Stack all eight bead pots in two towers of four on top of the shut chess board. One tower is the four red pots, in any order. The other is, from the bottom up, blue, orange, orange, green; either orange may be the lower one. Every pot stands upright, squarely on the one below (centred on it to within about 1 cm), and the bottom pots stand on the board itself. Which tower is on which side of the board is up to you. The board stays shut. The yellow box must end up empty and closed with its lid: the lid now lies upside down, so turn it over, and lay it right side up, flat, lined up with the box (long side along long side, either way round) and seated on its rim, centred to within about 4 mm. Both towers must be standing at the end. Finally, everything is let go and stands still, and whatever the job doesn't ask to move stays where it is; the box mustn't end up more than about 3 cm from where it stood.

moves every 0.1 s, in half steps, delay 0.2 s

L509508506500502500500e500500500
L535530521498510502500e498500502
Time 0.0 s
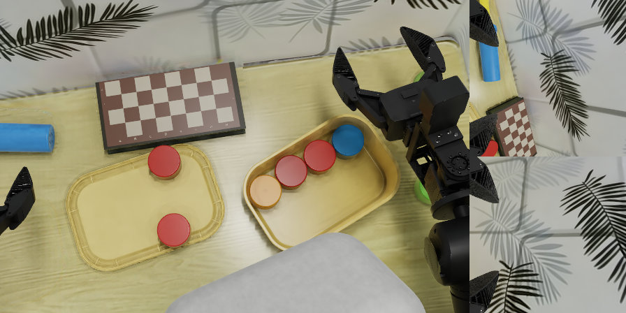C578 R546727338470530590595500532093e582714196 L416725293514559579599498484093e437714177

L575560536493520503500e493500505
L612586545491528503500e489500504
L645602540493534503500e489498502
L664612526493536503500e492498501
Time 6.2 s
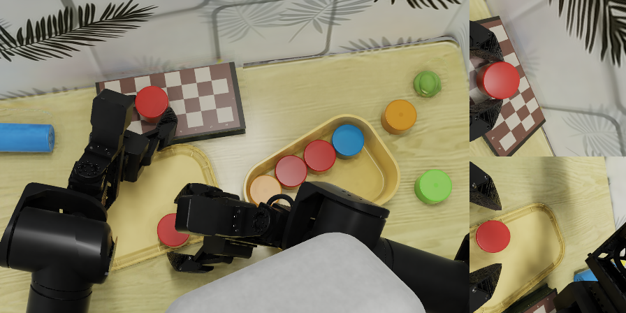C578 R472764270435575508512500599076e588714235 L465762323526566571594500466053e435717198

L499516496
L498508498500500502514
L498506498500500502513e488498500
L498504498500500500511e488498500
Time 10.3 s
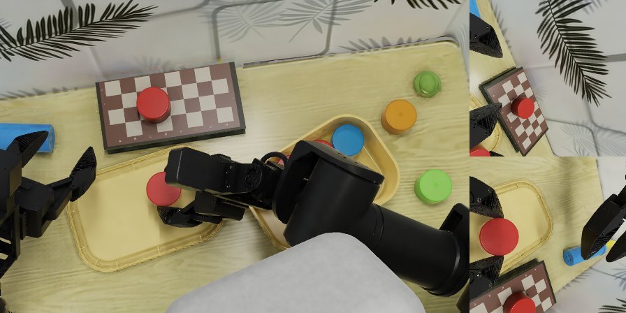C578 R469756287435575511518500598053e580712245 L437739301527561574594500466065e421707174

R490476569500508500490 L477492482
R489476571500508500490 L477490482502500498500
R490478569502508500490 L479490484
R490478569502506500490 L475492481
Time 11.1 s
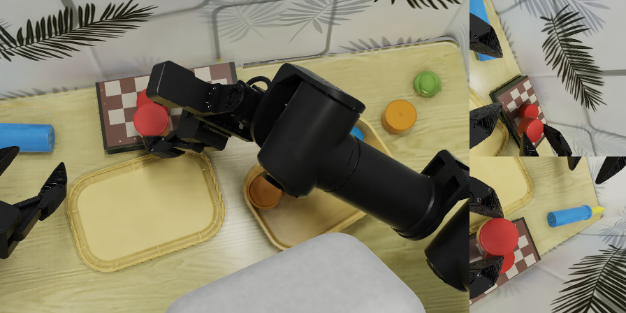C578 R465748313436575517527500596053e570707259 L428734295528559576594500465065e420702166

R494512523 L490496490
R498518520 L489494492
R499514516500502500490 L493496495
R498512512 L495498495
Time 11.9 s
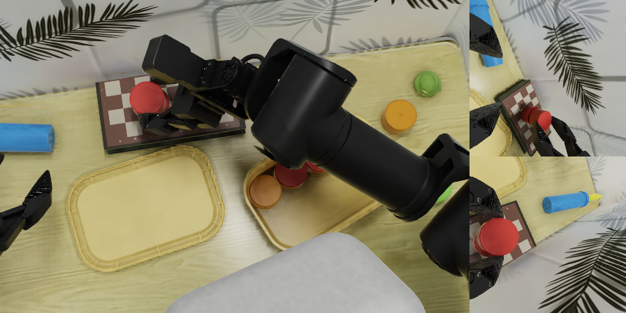C578 R464752320437575519529501596053e569704263 L424733292528559576594500466065e420700163

R499508508 L495498495
R499504504
hold
hold
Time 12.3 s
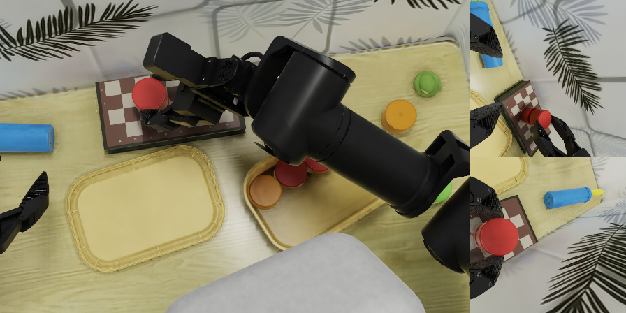C578 R464753322437575520530500595053e569703264 L423732291527558576594500466065e421700162

hold
R498506500
R498514500
R500518498
R501516496
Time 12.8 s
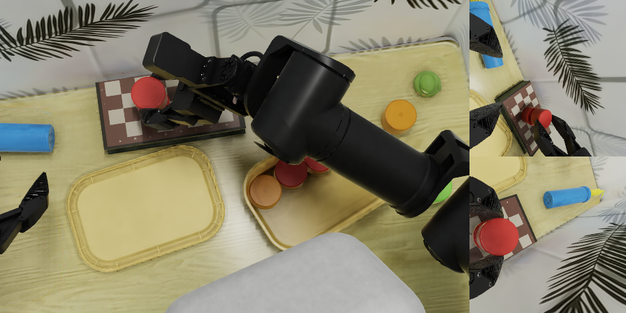C578 R464754322437575520530499596053e569704264 L423732291528558576594500466065e421700162

R500508498500500500514
R500504498500500500514
R502502500500502500511
R502504500500502500505
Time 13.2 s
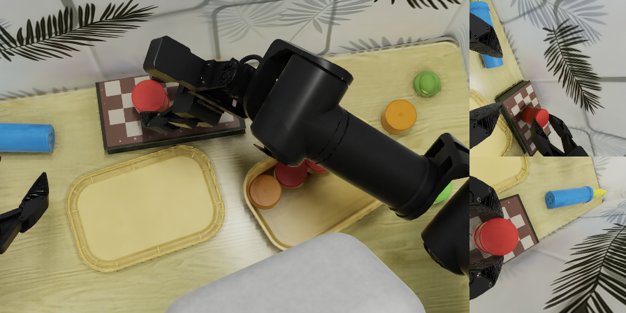C578 R463756322437575520529500596061e569704263 L423732291528558576594500466065e421700162

Re505496507
Re505494507
R504500503
hold
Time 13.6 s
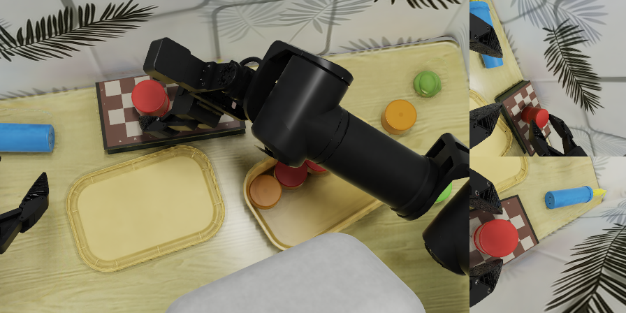C578 R464756322437575520530500595065e570704263 L423732291528558576594500466065e421700162

R500478498
R500454498
R497436506
R495434505
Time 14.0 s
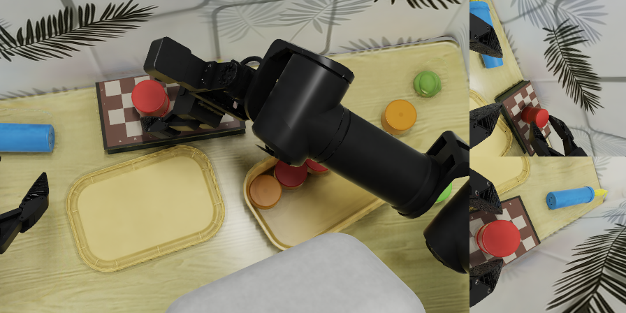C578 R464753321438576520530500595065e570703264 L423732291528558576594500466065e421700162

R495460503
R495482503e504490513
Re504492509
R501500504
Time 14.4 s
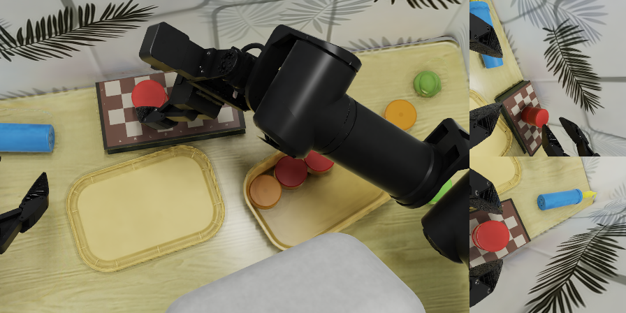C578 R463745321437575520530500595065e569701267 L423732291528558576594500466065e421700162

hold
hold
hold
hold
hold
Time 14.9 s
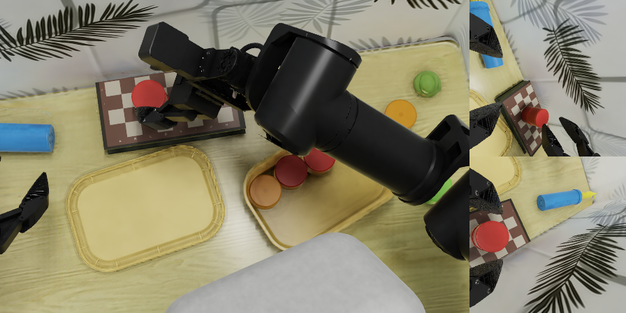C578 R464744322437575520530500595065e570700267 L423732291528558576594500466065e421700162

Re502500500
R500500502500502502500e503504496
R497498504501508506500e504510489
R497498504501512508500e506516479
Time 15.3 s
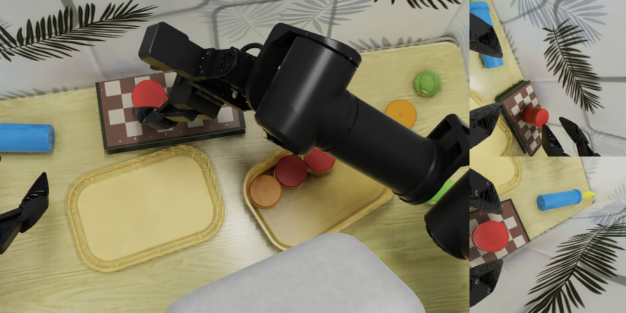C578 R463744322437575521531500595065e570701267 L423732291528558576594500466065e421700162

R499498504502516511500e507522473
R501496508502520513500e508526465
R505498507501524514500e511528459
R514498513501528516500e512530453
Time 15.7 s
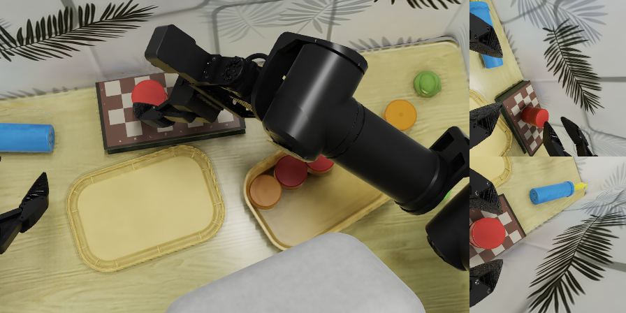C578 R463744324435570529541500591065e571704262 L423732291528558576594500466065e421700162

R526500513499532514500e514530448
R542502518498538514500e514530444
R550504517498542514500e515528440
R566510516494544511500e516526436
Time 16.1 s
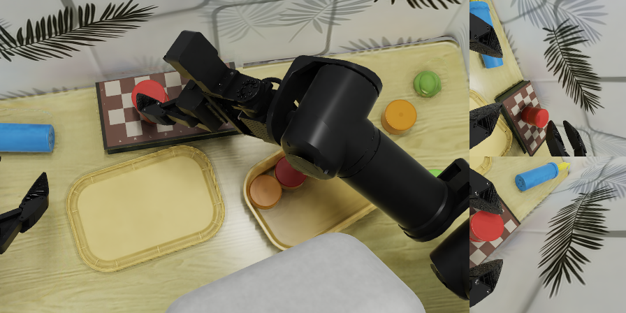C578 R468743327437563545561504579065e574710253 L423732291528558576594500466065e421700162

R581518513493546507500e514524433
R596520511491550504500e517522430
R604526498489550504500e517518428
R613530492487550502500e517514426
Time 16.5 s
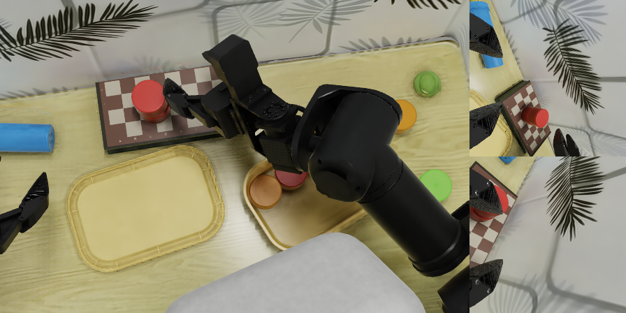C578 R484746331452562562583510554065e577715240 L423732291528558576594500466065e421700162

R624538480484550497500e517510428
R627538472485550495500e517506430
R625538462483548495500e516504432
R623538451481544493500e518500436
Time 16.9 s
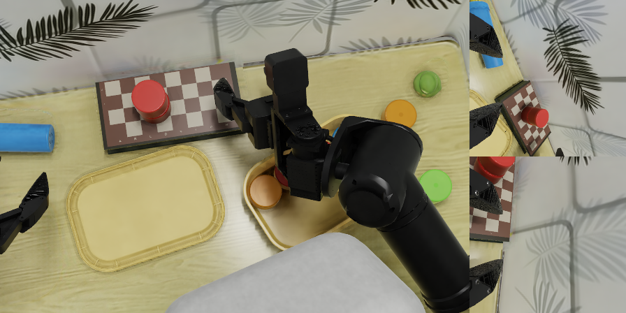C578 R508752329477568569597513520065e580717227 L423732291528558576594500466065e421700162

R617536448483540491500e517498442
R607530446483536491500e514496446
R593528444483532491500e511494453
R580520449485528493500e509494459
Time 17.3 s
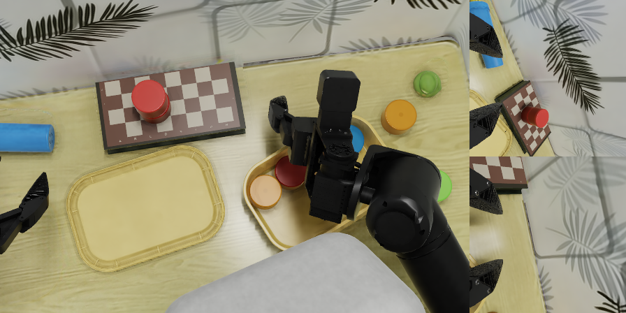C578 R532759318501578563599507489065e583717215 L423732291528558576594500466065e421700162

R563516454489522494500e508494467
R546510468493516495500e507496475
R526506478494508497500e503498484
R512502492e501498494
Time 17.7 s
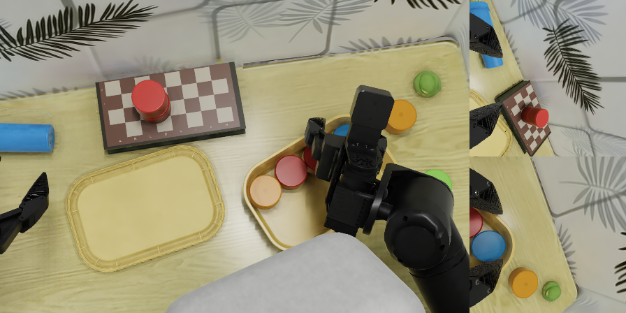C578 R545762310515582555596500473065e585716209 L423732291528558576594500466065e421700162

R505500497
hold
hold
hold
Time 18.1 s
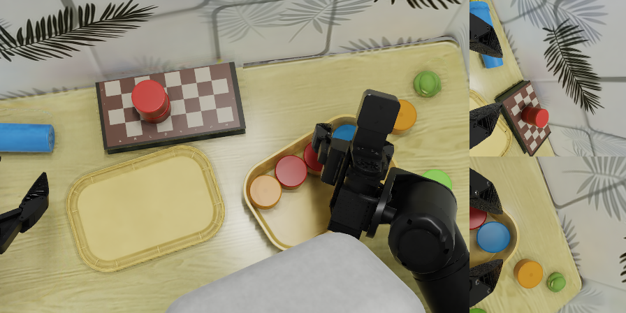C578 R547763309516582554596500472065e585716207 L423732291528558576594500466065e421700162

hold
R500518498500504500495
R499534496500508500495
R496538491
R495530493
R498524498e515496505
R498522498e519496507
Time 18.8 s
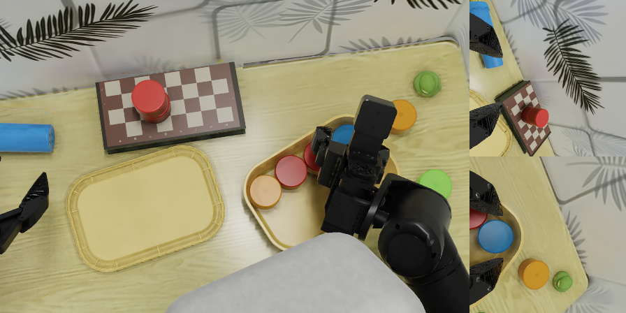C578 R547768308518582554595500468061e584716206 L423732291528558576594500466065e421700162

R498520498
R496520499
R498512500500500500479
R498506498500500500479
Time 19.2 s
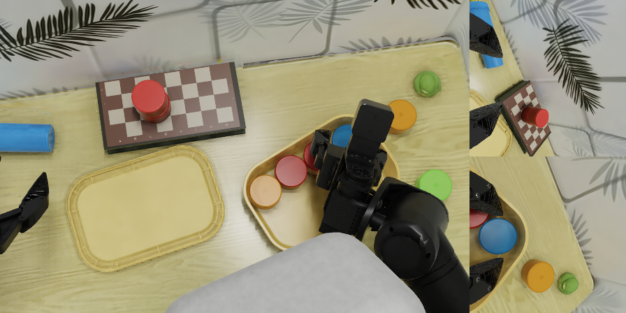C578 R547772308518582554595500468061e586715207 L423732291528558576594500466065e421700162

R498502500500500500484
R498502500500500500488
R498502500500500500488
R498502498500500500488
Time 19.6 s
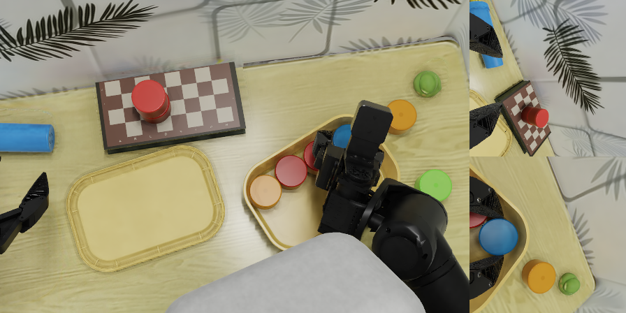C578 R547773308518582554595500468053e586715206 L423732291528558576594500466065e421700162

R496466497
R495430495
R495406503e504502521
R495406507e503504527
R471428515502486500490
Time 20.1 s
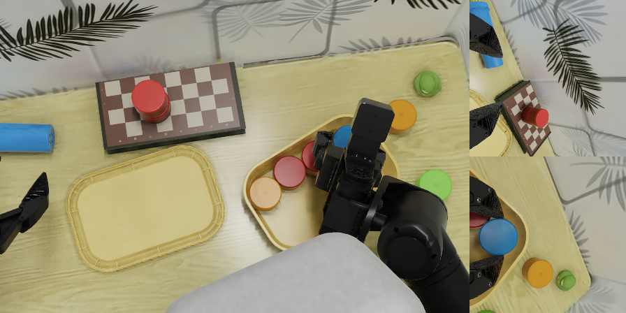C578 R546762306518583553595499468053e586716208 L423732291528558576594500466065e421700162

R447450523502474500490
R457468523502480500490
R453486524502478500490
R438496525502472500490e505498554
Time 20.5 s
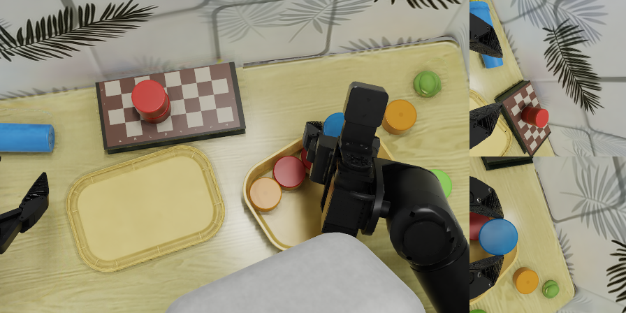C578 R538752309511583555598500480053e585716216 L423732291528558576594500466065e421700162

R447498521502476500490e512496549
R449498521502474498490
R439500524500470498490
R449498521500476500490
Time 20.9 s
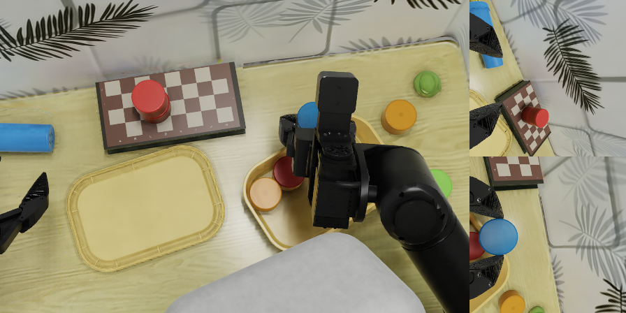C578 R527752313501583556600500498053e585716225 L423732291528558576594500466065e421700162

R449496523502476500490
R439500524502470500490
R449498521502476500490
R451498522500476498490e500484557
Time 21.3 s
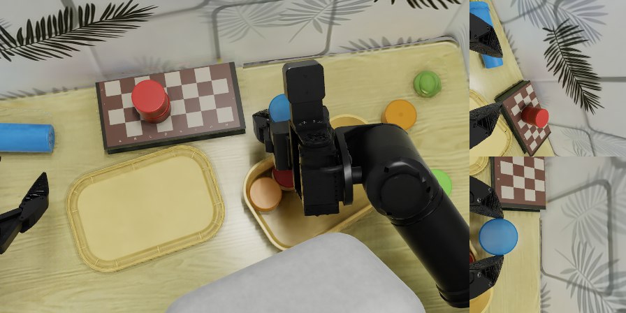C578 R515753317489583555598500519053e583715235 L423732291528558576594500466065e421700162

R439498524500470500490e496478568
R451496524502476498490
R451498524502476498490
R443500520502472500490
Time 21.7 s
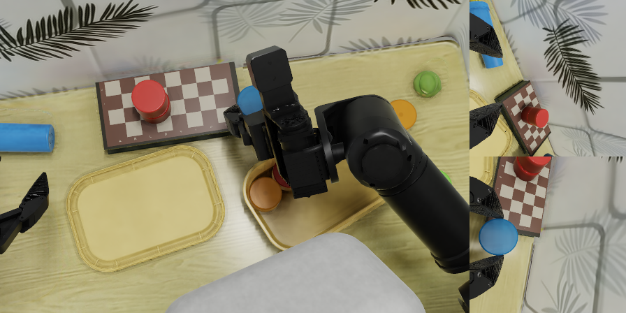C578 R504753320480583552594500535053e582712246 L423732291528558576594500466065e421700162

R449496523502476500490
R467510516502486498490
R477520512502490498490e503484527
R483524505500492500490e510486522
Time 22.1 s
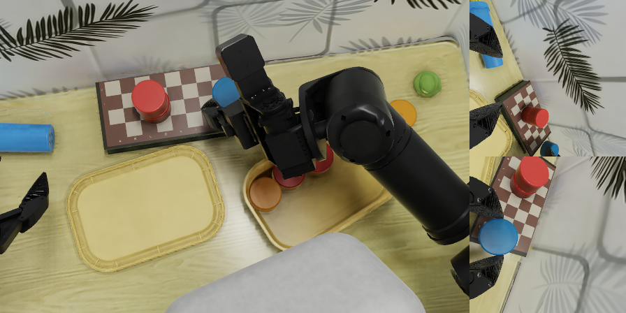C578 R495754324472582549587500550053e580709254 L423732291528558576594500466065e421700162

R492518509500494498490
R493514507500494498490
R493512507
R493510505502496500490
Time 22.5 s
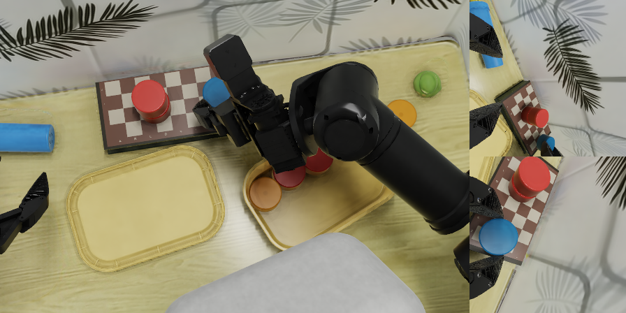C578 R492758324469583547584500555053e580707257 L423732291528558576594500466065e421700162

R491510504
R493510505500496500490
R495508505
R497500504
